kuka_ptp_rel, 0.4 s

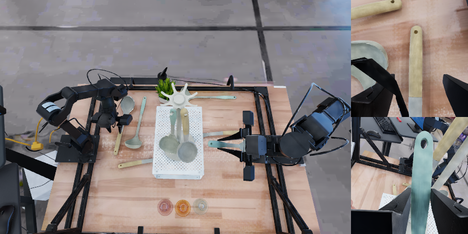R joints 36 73 92 -44 39 -1, -99 -119 444, 12 94 -33, 96 -2 29, 19. L joints 52 91 48 -73 22 159, 79 319 77, -54 -5 -84, 12 98 -13, 49. Camera -283 4 1034, 42 2 -91, 1 -100 -1

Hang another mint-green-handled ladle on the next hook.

R: PTP_REL {A1 -5.04, A2 5.26, A3 10.23, A4 3.57, A5 7.64, A6 6.28}
R: GRIP(3.7)
L: GRIP(49.6)
